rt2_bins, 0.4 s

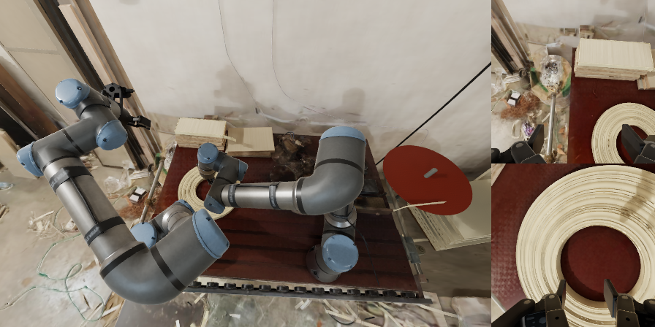R 327 186 110, 17 17 -97, -69 -68 -25, 47. L 376 428 409, 46 -2 -89, 2 -100 3, 88. Camera -189 -34 1031, 56 4 -83, 7 -100 0

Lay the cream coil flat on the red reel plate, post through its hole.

0 124 127 111 127 128 128 254 128 128 128 128 128 128 0
